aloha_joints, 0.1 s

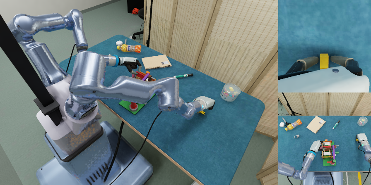R joints 46 -95 6 -33 -60 25 -2, 529 -393 8, 0 5 -100, 100 3 0, 25, tips -6 72 133, -4 121 140, -12 86 85, -30 85 81, -49 91 78. L joints -74 -93 -10 -109 14 78 10, 398 -15 155, 0 -77 -64, 100 5 -6, 6, tips -8 79 131, -6 112 138, 5 86 86, 23 87 81, 41 93 79. Camera -130 -521 780, 49 47 -73, 68 -73 0
[-1.286, -1.624, -0.167, -1.894, 0.252, 1.366, 0.178, 0.06, -0.008, 0.079, 0.131, -0.006, 0.112, 0.138, 0.005, 0.086, 0.086, 0.023, 0.087, 0.081, 0.041, 0.093, 0.079, 0.806, -1.651, 0.113, -0.567, -1.039, 0.433, -0.033, 0.25, -0.006, 0.072, 0.133, -0.004, 0.121, 0.140, -0.012, 0.086, 0.085, -0.030, 0.085, 0.081, -0.049, 0.091, 0.078]

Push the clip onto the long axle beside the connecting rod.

[-1.286, -1.624, -0.167, -1.894, 0.252, 1.366, 0.178, 0.00, -0.008, 0.079, 0.131, -0.006, 0.111, 0.137, 0.005, 0.086, 0.086, 0.023, 0.087, 0.081, 0.041, 0.093, 0.079, 0.805, -1.648, 0.115, -0.571, -1.036, 0.433, -0.037, 0.27, -0.006, 0.073, 0.133, -0.004, 0.121, 0.140, -0.012, 0.086, 0.085, -0.030, 0.085, 0.081, -0.049, 0.091, 0.078]
